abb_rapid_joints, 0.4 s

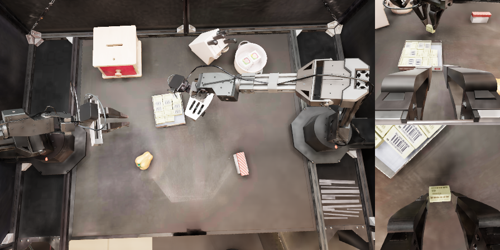R joints -14 24 4 0 62 17, 110 -45 39, -2 -1 -100, 86 -52 -1, 30. L joints 22 -43 81 53 -16 -42, 55 205 123, 10 -90 -43, -99 -11 1, 13. Camera -146 15 917, 22 -1 -98, -4 -100 0
T_ROB_R: MoveAbsJ [-14.2,24.1,3.8,-0.3,62.2,16.5], vmax, fine, tool0;
T_ROB_R: g_MoveTo 30.5;
T_ROB_L: MoveAbsJ [22.5,-43.4,80.7,52.6,-16.4,-42.0], vmax, fine, tool0;
T_ROB_L: g_MoveTo 13.3;

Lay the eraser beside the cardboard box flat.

T_ROB_R: MoveAbsJ [-10.5,14.8,19.9,-11.5,40.6,37.2], vmax, fine, tool0;
T_ROB_R: g_MoveTo 19.2;
T_ROB_L: g_MoveTo 14.0;
